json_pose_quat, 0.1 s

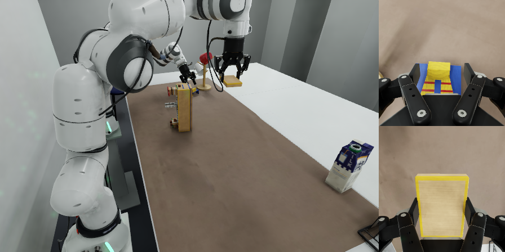R 564 -197 368, -1 0 -100, 99 -15 -1, 64. L 653 506 87, 28 -55 -79, -89 -45 0, 70. Camera 146 -903 647, 28 80 -53, 95 -33 0
{"right": {"position": [0.564, -0.197, 0.368], "rotation": [0.003, -0.760, -0.650, 0.001], "gripper": 0.064}, "left": {"position": [0.653, 0.506, 0.087], "rotation": [0.170, 0.805, -0.496, 0.279], "gripper": 0.070}}

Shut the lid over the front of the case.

{"right": {"position": [0.562, -0.198, 0.368], "rotation": [0.002, -0.760, -0.650, 0.001], "gripper": 0.024}, "left": {"position": [0.653, 0.506, 0.086], "rotation": [0.172, 0.804, -0.497, 0.278]}}
